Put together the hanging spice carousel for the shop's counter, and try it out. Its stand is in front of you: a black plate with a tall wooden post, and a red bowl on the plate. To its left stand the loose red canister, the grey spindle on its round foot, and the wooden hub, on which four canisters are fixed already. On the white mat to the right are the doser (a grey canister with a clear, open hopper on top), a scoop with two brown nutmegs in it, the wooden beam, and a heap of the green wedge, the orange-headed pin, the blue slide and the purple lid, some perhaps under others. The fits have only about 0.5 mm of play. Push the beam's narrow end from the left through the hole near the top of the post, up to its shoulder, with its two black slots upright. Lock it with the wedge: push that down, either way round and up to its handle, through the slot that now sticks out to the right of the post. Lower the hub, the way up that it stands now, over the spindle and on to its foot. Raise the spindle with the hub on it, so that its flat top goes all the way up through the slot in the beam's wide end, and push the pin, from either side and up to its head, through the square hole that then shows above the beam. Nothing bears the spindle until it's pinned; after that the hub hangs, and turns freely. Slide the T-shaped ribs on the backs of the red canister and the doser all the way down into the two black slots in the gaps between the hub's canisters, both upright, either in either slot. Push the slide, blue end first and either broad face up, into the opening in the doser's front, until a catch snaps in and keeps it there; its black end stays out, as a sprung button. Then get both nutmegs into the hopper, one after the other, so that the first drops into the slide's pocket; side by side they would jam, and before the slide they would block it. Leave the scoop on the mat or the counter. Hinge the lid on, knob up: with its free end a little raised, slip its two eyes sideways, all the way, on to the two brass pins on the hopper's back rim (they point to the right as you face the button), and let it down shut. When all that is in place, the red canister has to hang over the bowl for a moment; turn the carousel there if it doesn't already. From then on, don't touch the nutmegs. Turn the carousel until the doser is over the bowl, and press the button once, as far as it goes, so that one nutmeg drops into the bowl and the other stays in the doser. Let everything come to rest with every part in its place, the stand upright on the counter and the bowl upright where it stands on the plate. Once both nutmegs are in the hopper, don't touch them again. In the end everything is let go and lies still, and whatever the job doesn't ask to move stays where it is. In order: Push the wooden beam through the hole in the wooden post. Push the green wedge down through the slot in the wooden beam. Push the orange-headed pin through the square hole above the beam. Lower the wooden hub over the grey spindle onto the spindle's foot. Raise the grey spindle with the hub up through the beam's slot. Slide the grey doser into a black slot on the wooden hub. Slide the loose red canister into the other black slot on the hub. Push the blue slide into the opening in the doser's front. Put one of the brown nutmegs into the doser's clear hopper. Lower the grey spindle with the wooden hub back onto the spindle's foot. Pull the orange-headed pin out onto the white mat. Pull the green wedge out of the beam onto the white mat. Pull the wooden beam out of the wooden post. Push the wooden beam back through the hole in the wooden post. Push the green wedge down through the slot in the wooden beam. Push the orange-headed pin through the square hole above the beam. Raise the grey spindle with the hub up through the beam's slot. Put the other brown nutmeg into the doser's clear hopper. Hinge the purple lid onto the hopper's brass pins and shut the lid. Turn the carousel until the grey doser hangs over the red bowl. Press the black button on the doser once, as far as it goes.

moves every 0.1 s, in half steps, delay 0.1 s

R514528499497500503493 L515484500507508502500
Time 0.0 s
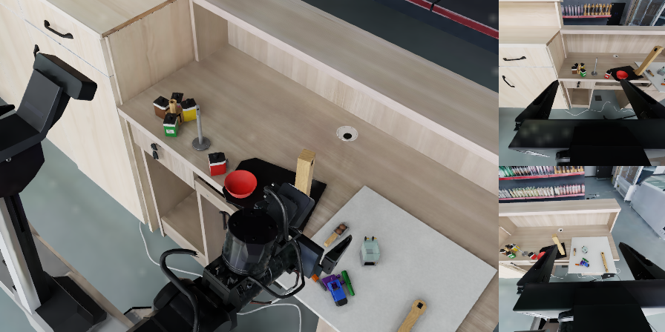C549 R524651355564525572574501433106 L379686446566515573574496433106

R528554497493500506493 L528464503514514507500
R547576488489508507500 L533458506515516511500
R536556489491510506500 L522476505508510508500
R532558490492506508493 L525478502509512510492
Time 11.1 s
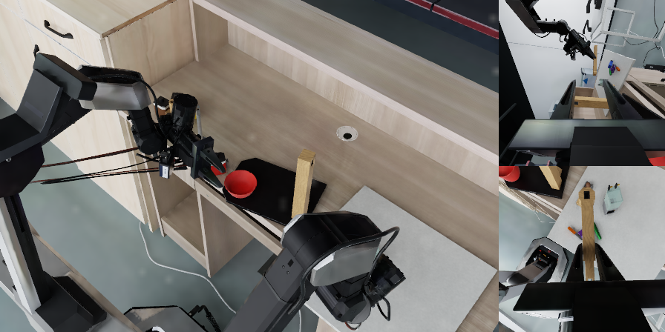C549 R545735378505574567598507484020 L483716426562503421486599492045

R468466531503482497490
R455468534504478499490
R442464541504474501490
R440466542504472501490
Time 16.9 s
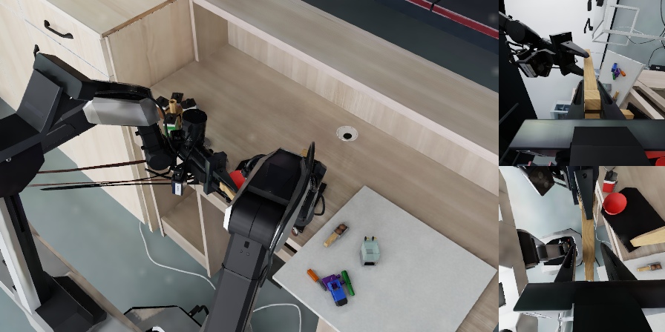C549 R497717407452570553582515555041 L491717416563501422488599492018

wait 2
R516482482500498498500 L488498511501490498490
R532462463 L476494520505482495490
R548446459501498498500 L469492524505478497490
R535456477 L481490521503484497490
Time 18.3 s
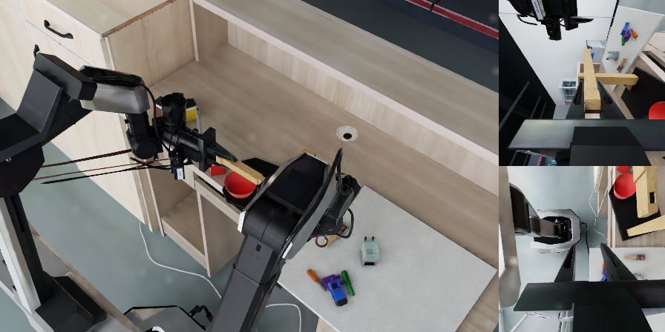C549 R509719392451579537564504576041 L492714440587501450497600496018

R534532487497482488500 L519492576507478494490
R545538489495476487500 L522494565507482494490
R558542492496470484500 L526494553507484494490
R567548496496470483508 L520496532505488497490
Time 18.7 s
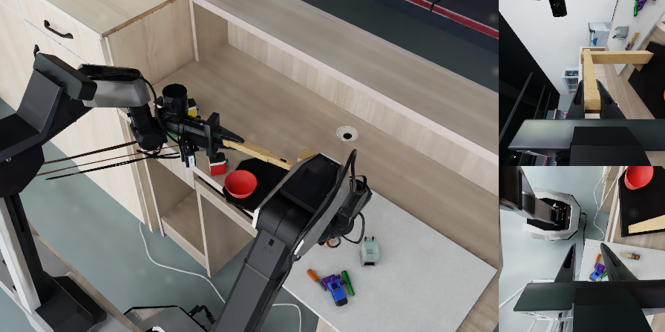C549 R517725390454584527549498587041 L496713452592500461500600499018

R567550496494470483508 L511496520504494499490
R565550496494470483510 L504496509
R565550496496470483506 L502496508
R567550496496470483509 L500498506
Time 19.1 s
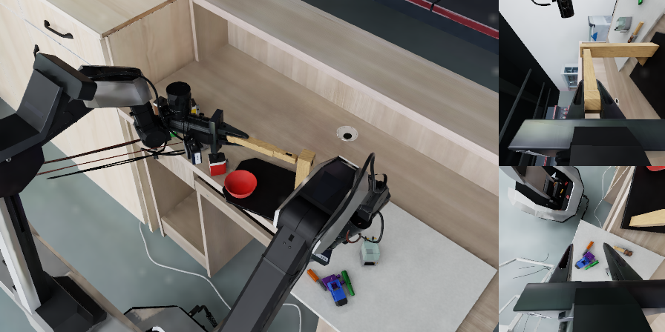C549 R530733390461591515527495596053 L498713454593501463499600498018

R567550496494470483506 L500498506
R565550496494470483509 L500498506
R565552494496468483506 L500500506
R559548496496472484509 L501498504
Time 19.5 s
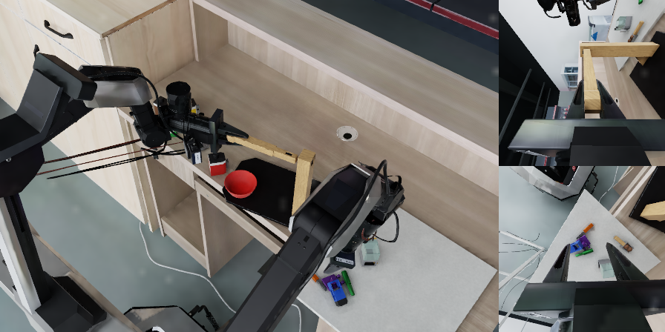C549 R541741389470595506506495600062 L498713454593501464499600499018

R550540494495478489506
R540532496496482491500
R526522496499490494500
R520518497499490494506
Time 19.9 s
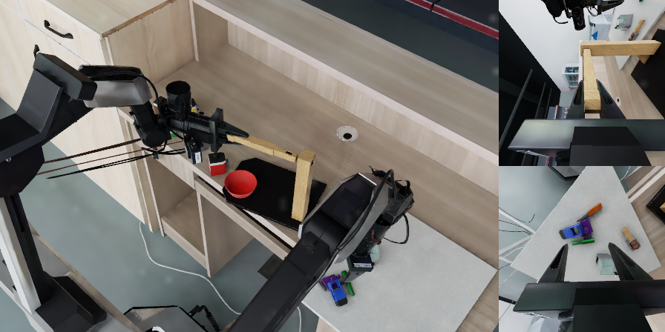C549 R550748389478597500489497599069 L498713454593500464500600500018

R522514497499490494506
R522514499499490494500
R520514497499492496500
R516512496499494496500
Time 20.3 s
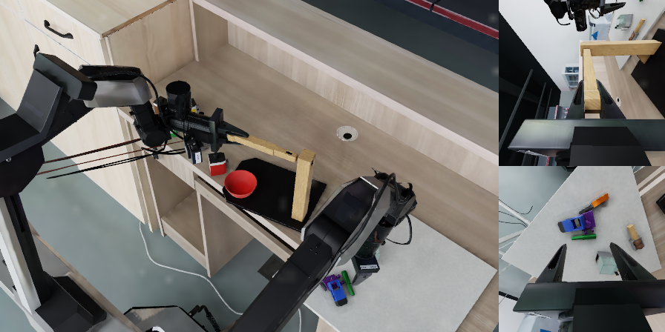C549 R554750389482598499482498598074 L498713454593500464500600500018

R516510496499494496500
R514508497499494496500
R514508499499496496500
R512506499499496496500
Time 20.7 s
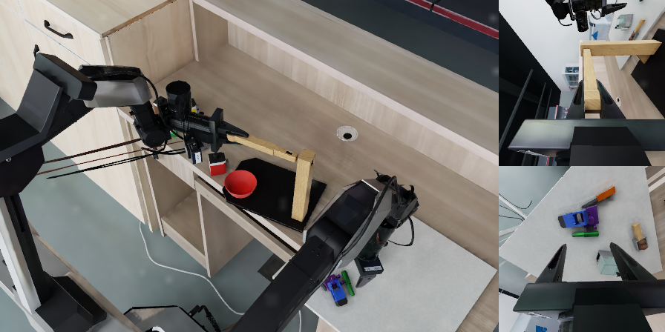C549 R556752388484599497478499598074 L498713454593500464500600500018

R508504498
R504502499
hold
hold
R503500497
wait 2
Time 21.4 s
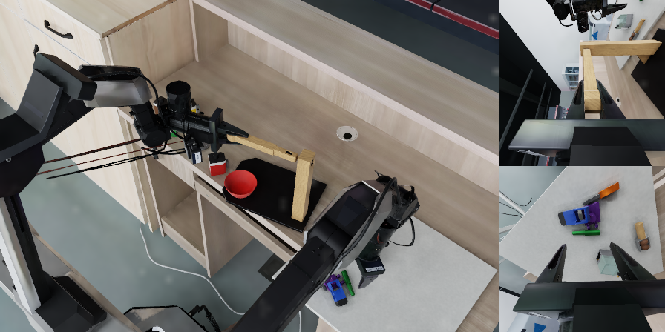C549 R557752388485599497477500597074 L498713454593500464500600500018

hold
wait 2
L506502499
L511502495
L509500496
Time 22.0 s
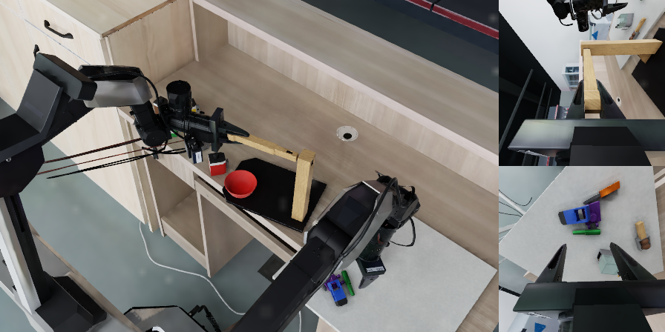C549 R557752388485599497477500597074 L499712455593500465500600500018

L505502495
L506500492
L504500491
L502500491
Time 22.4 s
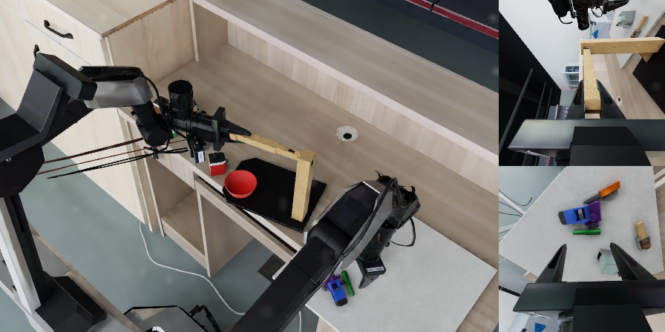C549 R557752388485599497477500597074 L499712455594500465500600500018

L500502494
L500502494
L500502494
L501502496
hold
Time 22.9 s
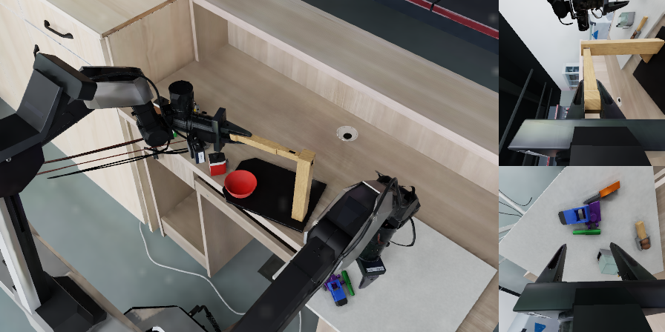C549 R557752388485599497477500597074 L499712454593500464500600500018

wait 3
L500498498
L499496496
L501498496
L503498497500498498490
L504500499
L504500499
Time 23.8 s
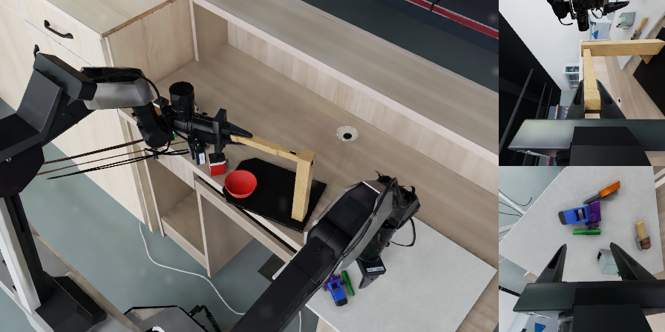C549 R557752388485599497477500597074 L500712454594500465500600500018

hold
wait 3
L507500496
L511500495
L511500495
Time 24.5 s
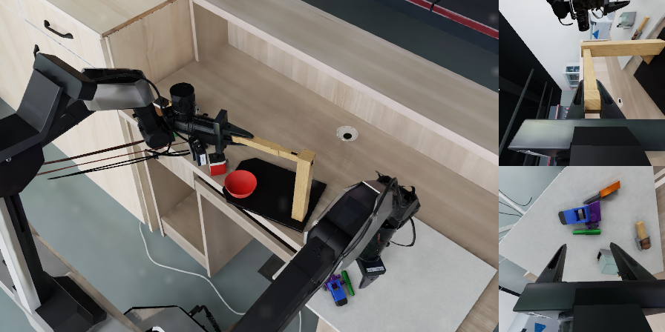C549 R557752388485599497477500597074 L501713453594499465501600501018

L511498495
L513498495
L511498495
L511498495
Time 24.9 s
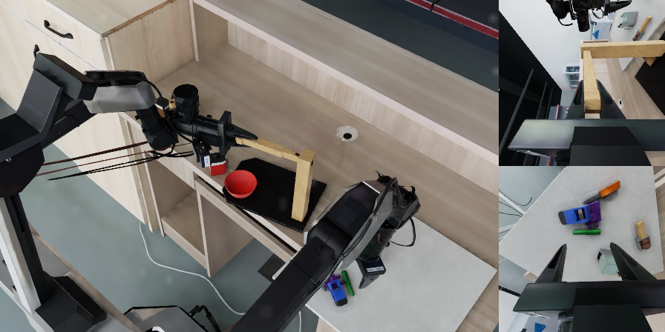C549 R557752388485599497477500597074 L503713452594499465501600500018

L513498495
L511498495
L511498495
L511498495
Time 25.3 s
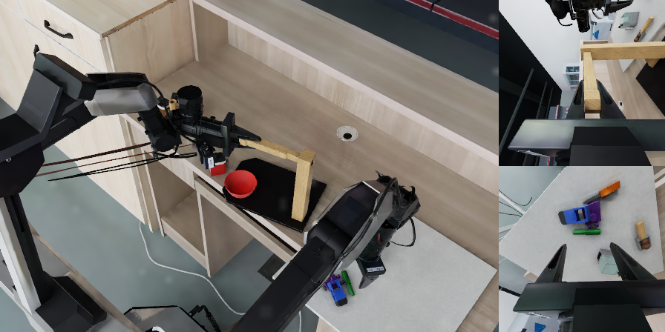C549 R557752388485599497477500597074 L505713451594499465501600500018

L511498495
L511498495
L513498495
L511498495
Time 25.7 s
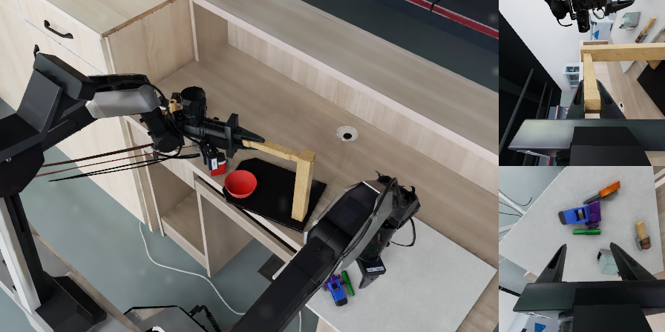C549 R557752388485599497477500597074 L508713450594499465501600500018

L511498495
L513498495
L511496495
L511496495
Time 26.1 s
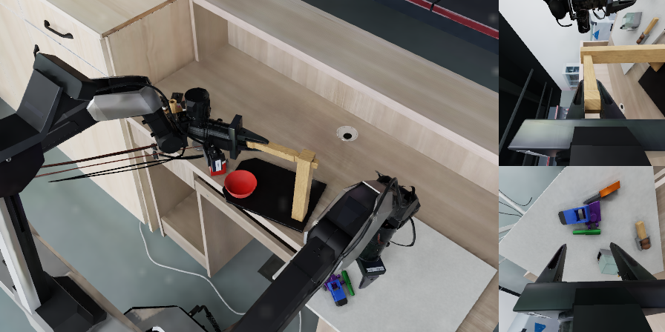C549 R557752388485599497477500597074 L510713449594499465501600500018

L513498495
L511498495
L508498498
L506498499
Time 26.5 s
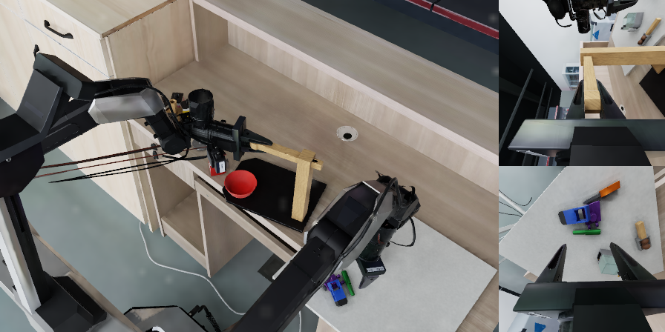C549 R557752388485599497477500597074 L512713448594499465501600500018

L504498499
L500500500
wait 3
L502500500502500501490
L502498500504502501490
L504496499502502500490
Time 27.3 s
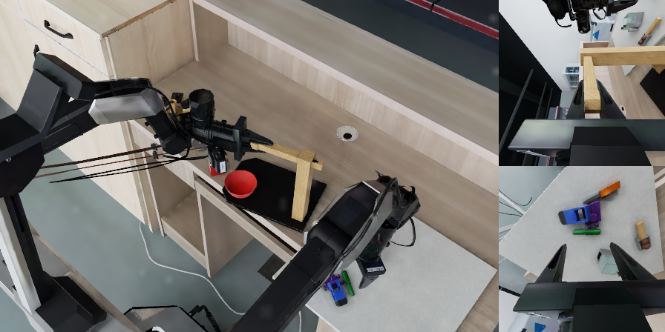C549 R557752388485599497477500597074 L512713448593500465501600500018

L504496499498500500490
L503496497
L503496497
L503498497
L503498497
L503496497
L503496497
L503496497
L503496497
R498520499 L502498500
R493536498 L503498497
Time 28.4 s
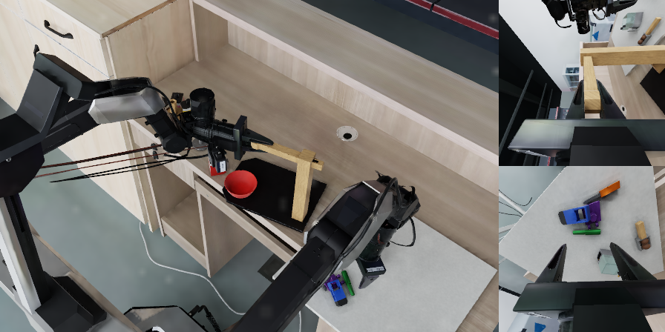C549 R557752388485599497477500597074 L512712448593500464501600501018

R488544495 L503498497
R488540493 L503496497
R491532496 L503498497
R491522498 L503498497
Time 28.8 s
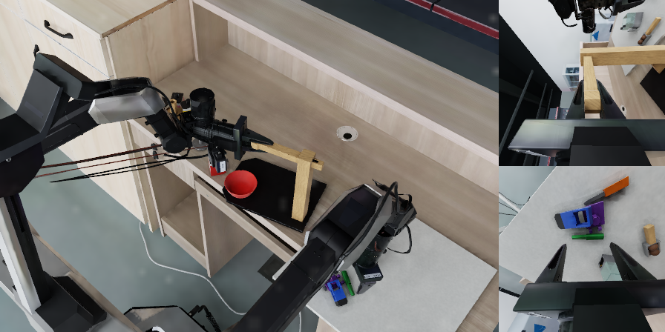C549 R557759388486599497477499597074 L512712448593500464501600501018

R491518498 L503496497
R492518500 L503496497
R491518498 L503496497
R491516498 L503496497
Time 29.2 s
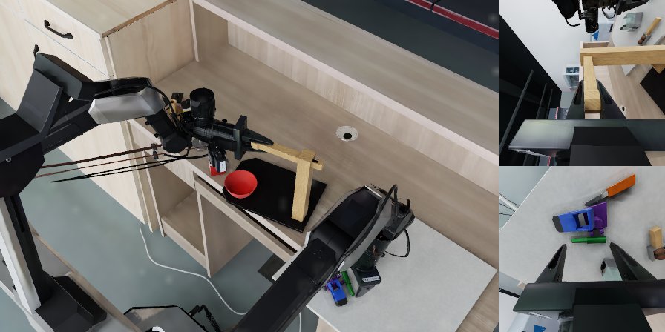C549 R557762388486599497477499597074 L512712448593500464501600501018

R491514498 L503498497
R494514501 L502498500
R494510500499498502460 L503498497
R494506501500498502460 L503496497
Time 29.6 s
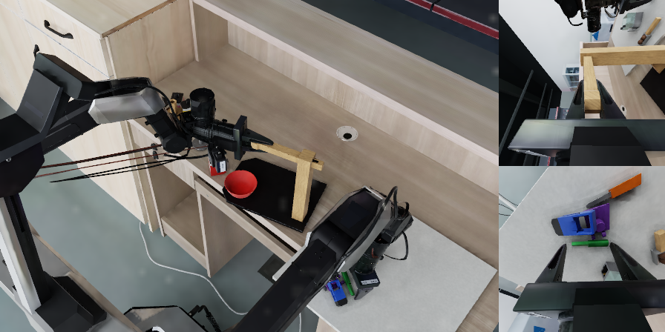C549 R556764387485599497477500597061 L512712448593500464501600501018

R495504503500500500460 L503496497
R496502501500500500460 L503496497
R497502503500500500460 L503498497
R497502503 L503496497
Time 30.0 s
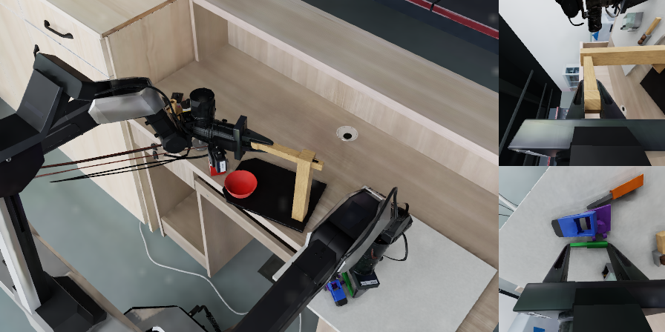C549 R556764387485599497477500597061 L512712448593500464501600501018

R497502503 L503496497
R497500503 L503498497
R497500503 L503498497
L503496497
L503496497
L503496497
L503498497
L503498497
R498480499 L503496497
R498458499 L503496497
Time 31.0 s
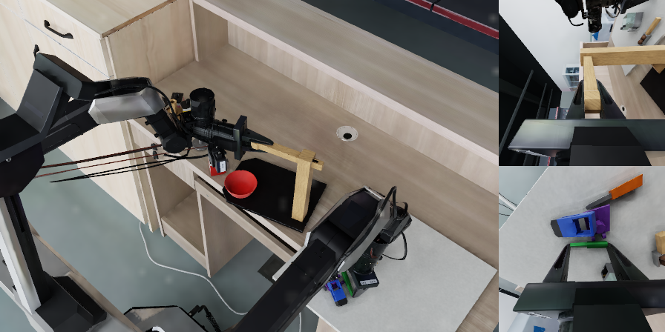C549 R556764387485599496477500597061 L512712448593500464501600501018

R507458469500510500490 L503498497
R519466444504520499490 L503498497
R522478439502520500490 L503496497
R524482432500522498490 L503496497
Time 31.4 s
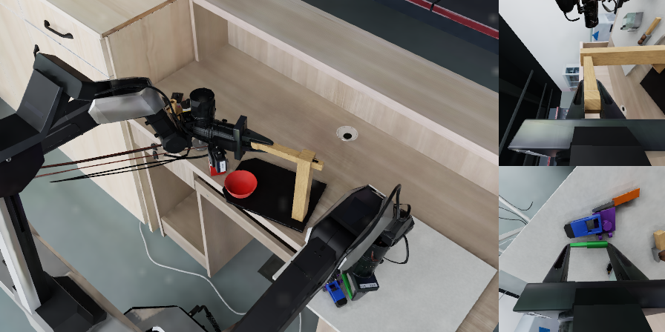C549 R555760382484599497483500599061 L512712448593500464501600501018

R524486432501524498490 L503496497
R518488432502524500490 L503498497
R519488444502520500490 L503498497
R516496457500514498490 L503496497
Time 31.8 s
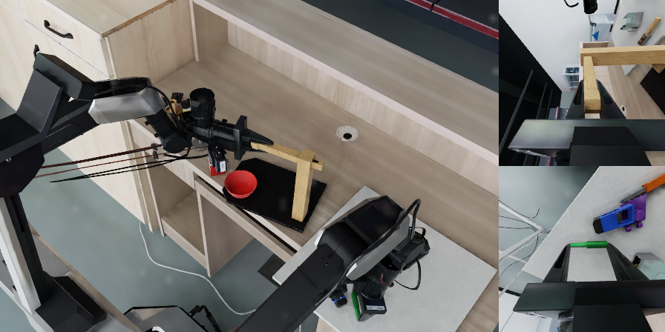C549 R558760369484599499498500600061 L512712448593500464501600501018

R514504466500512498490 L503496497
R511508468500510500490 L503496497
R509508471500510500490 L503498497
R509506477500508500490 L503498497
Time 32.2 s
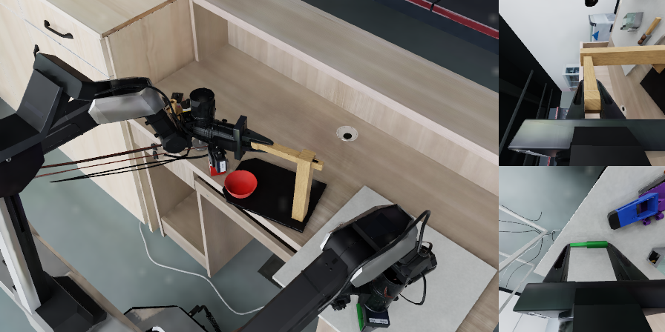C549 R560761364485599500504500600061 L512712448593500464501600501018

R505508486 L503496497
R504510491 L503496497
R502514493 L503496497
R502510493 L501498498
